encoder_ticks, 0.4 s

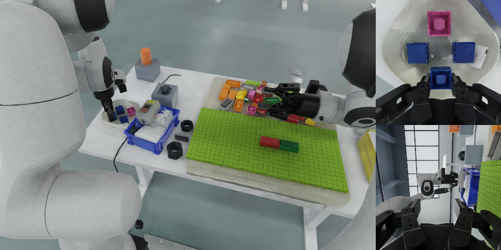R joints 15 30 -27 -123 88 74 -106, 515 -81 165, -1 100 0, 0 0 -100, 54. L joints 15 23 10 -132 -6 154 35, 468 488 -15, -2 2 -100, -76 -65 0, 29. Camera -115 2 679, 65 18 -74, 26 -96 0
2213,2392,1743,653,3053,2891,841,54,2224,2310,2166,550,1982,3800,2446,29

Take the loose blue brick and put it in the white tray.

2213,2392,1743,652,3053,2891,841,54,2236,2311,2154,555,1958,3795,2461,43
